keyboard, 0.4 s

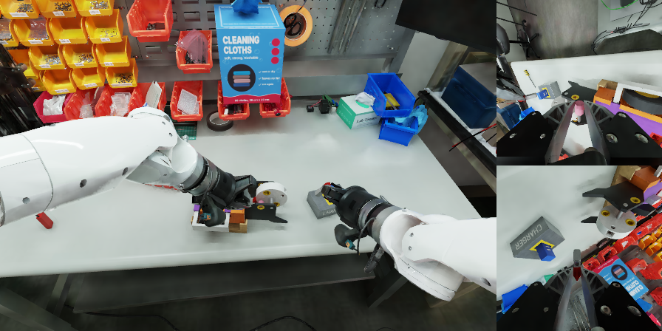R 195 511 414, -27 51 82, -85 -53 5, 11. L -8 520 372, 49 84 22, -87 50 5, 13. Camera 658, 0 73 69, 100 0 0

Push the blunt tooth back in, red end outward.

R> a20 r4 w4 i3 e2 j16 x11 L> x13
